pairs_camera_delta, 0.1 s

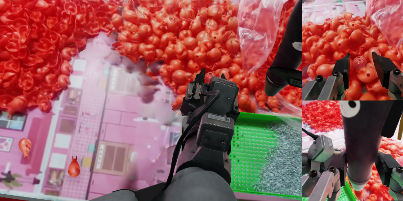R 189 -57 608, -78 -28 56, 54 -75 38, 38. L 110 -44 760, 16 -59 79, 97 24 -1, 32. Camera 704, 10 -42 -90

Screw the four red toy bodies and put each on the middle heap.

R: position x=-6 y=+3 z=-2 rotation rx=+0.0 ry=+0.0 rz=+0.2 grip=-38 | L: position x=-1 y=-1 z=-12 rotation rx=+0.0 ry=-0.1 rz=-0.1 grip=+1
